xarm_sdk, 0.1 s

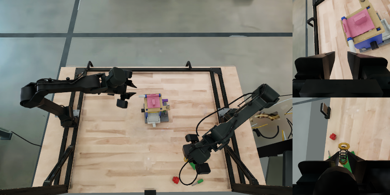R -221 -196 122, -32 29 -90, 95 14 -29, 20. L 114 79 214, 26 -68 -69, -86 15 -48, 23. Camera -302 28 1027, 42 -1 -91, 0 -100 1
right.set_servo_cartesian([-220.8, -196.2, 122.2, -162.4, -18.8, 92.6])
right.set_gripper_position(216)
left.set_servo_cartesian([114.2, 78.8, 213.7, -145.2, -33.1, -120.9])
left.set_gripper_position(244)

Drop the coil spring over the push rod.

right.set_servo_cartesian([-141.6, -155.0, 167.2, -161.2, -36.6, 84.9])
right.set_gripper_position(0)
left.set_servo_cartesian([114.1, 78.9, 213.5, -145.2, -33.1, -120.9])
left.set_gripper_position(250)
